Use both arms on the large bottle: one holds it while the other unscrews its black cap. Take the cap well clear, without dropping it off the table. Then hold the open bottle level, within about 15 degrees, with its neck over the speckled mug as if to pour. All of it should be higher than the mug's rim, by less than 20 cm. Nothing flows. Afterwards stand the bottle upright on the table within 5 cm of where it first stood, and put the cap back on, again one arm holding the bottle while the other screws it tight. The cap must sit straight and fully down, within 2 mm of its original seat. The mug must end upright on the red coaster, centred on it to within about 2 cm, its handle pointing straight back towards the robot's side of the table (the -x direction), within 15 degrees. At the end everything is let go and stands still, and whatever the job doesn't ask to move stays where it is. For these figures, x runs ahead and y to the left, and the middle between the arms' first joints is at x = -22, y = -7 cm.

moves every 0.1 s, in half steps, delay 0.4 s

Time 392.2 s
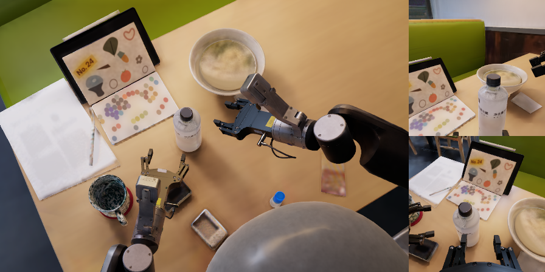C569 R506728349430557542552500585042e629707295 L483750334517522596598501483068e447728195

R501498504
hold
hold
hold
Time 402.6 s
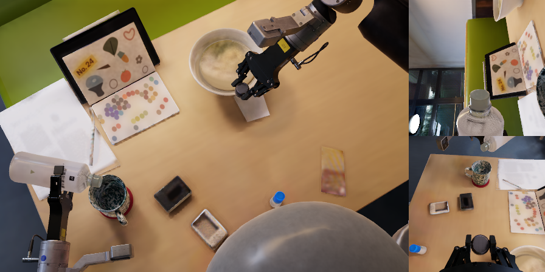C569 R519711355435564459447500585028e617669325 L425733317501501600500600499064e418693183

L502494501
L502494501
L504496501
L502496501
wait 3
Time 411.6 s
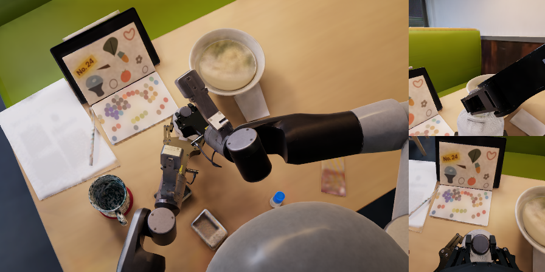C569 R489735354453564560578499562028e599692329 L490753354518517597598499482064e456733215

R497500501500500500523 L498502499500498500505
R498500499500500500506 L495494502
L497494503
L497494503
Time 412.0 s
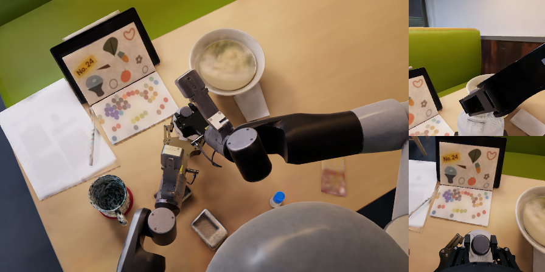C569 R489734354453564560578499562049e599692329 L491754354519519596598500481068e457733215

L497494503
L497496503
L497496501
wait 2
R507486492501494503500 L498500487
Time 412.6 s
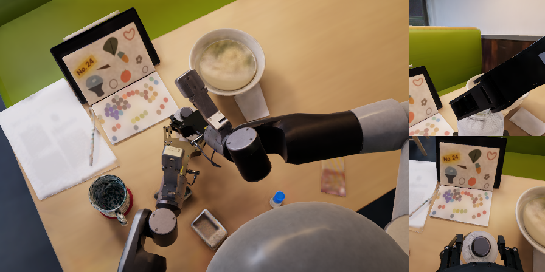C569 R489734354453564560578499562055e599692329 L490753354518518597598500482068e457733214

R514474484505488504500 L496500475
R548462489508476507500 L491504459
R575456492509464510500 L489504447
R596466510510472508500 L488506437
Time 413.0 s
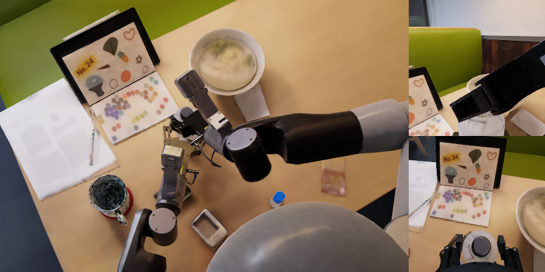C569 R489733353451564559577500564055e603690328 L490753353518517597598500482068e456733213

R591476513508476507500 L488506430
R566486512505484504500 L491506446
R549492513504492501500 L494506464
R522496504 L498502482
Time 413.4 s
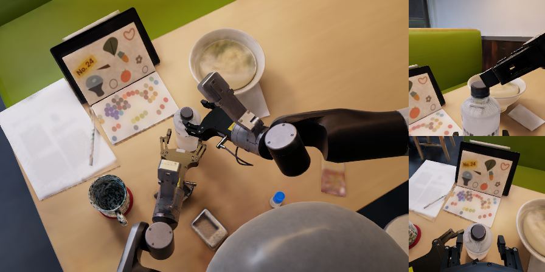C569 R500725350434556549560501580055e621681320 L488752343517517597598500482068e454732205

R511502504 L498502493
hold
hold
hold
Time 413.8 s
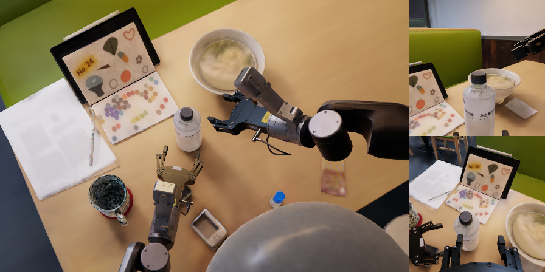C569 R510723351428553545552499585055e634672310 L487753336517518597598500482068e451730198

hold
hold
hold
hold
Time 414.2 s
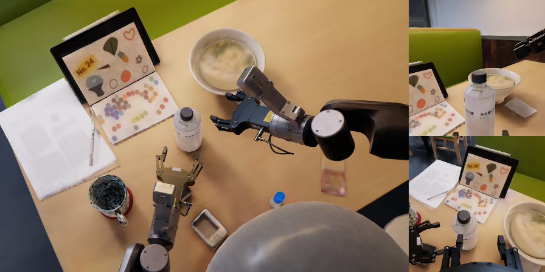C569 R510723351428553545552500585055e635672310 L487753336517518597598500482068e451730197

hold
hold
hold
hold
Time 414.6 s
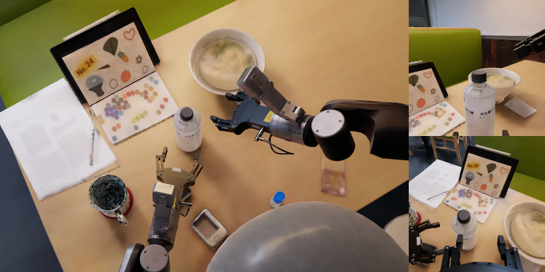C569 R510723351428553544552500585055e635672310 L487753335517518597598500482068e451730197

hold
hold
hold
hold
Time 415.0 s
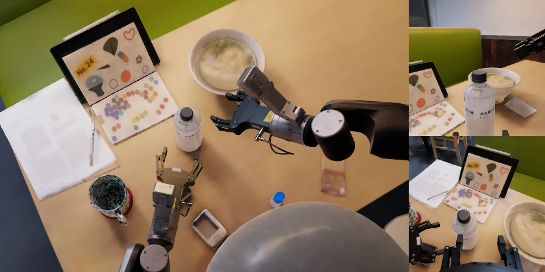C569 R510723351428553544552500585055e635672310 L487753335517518597598500482068e451730197

done
